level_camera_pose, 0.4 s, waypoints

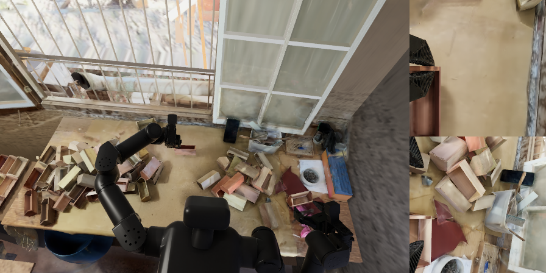R 482 1083 382, -23 59 78, 96 2 27, 95. L -138 1186 746, 1 94 34, 100 -1 -1, 6. Camera 1272, 2 82 57, 100 -3 0
R621771345477559578596502527095 L465796437501594534600499499006

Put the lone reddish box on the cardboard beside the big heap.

L443799441508594533597500476000
